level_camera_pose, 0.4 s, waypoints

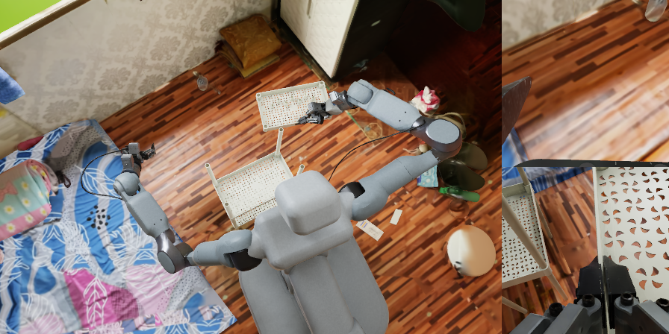R 171 1492 632, -76 63 -15, -20 0 98, 3. L -531 1639 600, -2 59 81, 100 1 2, 101. Camera 2017, -2 96 28, 100 2 0
R543873408424563485480500598003 L367910400498559581600501502101

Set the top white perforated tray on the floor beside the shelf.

R551911407422563497497500600000
